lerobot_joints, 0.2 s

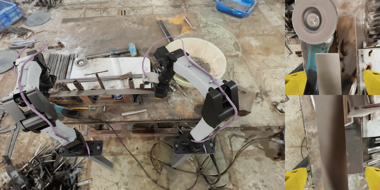R joints 27 90 79 -70 -15 -58, 253 -111 175, 1 29 -96, 100 -6 -1, 71. L joints 24 90 77 -68 -16 -61, 261 460 172, 3 32 -95, 100 -6 1, 70. Camera -187 -44 849, 52 1 -85, -2 -100 -3
{"right_j1.pos": 27.5, "right_j2.pos": 89.9, "right_j3.pos": 79.0, "right_j4.pos": -70.3, "right_j5.pos": -14.8, "right_j6.pos": -57.6, "right_grip.pos": 75, "left_j1.pos": 24.4, "left_j2.pos": 89.5, "left_j3.pos": 77.4, "left_j4.pos": -68.4, "left_j5.pos": -16.3, "left_j6.pos": -60.8, "left_grip.pos": 74}

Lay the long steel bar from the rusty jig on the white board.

{"right_j1.pos": 27.8, "right_j2.pos": 90.3, "right_j3.pos": 77.3, "right_j4.pos": -68.5, "right_j5.pos": -17.0, "right_j6.pos": -59.6, "right_grip.pos": 74, "left_j1.pos": 24.7, "left_j2.pos": 90.2, "left_j3.pos": 76.4, "left_j4.pos": -67.7, "left_j5.pos": -17.8, "left_j6.pos": -62.8, "left_grip.pos": 74}
